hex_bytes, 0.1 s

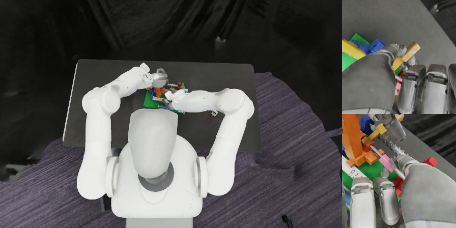R 7 1158 505, -42 34 84, 16 -88 44, 11, tips -35 -89 192, -34 -106 192, -17 -77 100, 3 -78 93, 23 -84 83. L -38 1137 584, 15 69 71, 98 -1 -19, 12, tips -41 84 194, -40 105 194, -20 75 101, 1 77 96, 18 80 85. Camera 1240, 1 95 30, 100 -1 0

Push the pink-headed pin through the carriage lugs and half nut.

8097FF807800800800FFF8008008008008008008008008008008008008008008008007FA803800800800FFF800800800800800800800800800800800800800800800
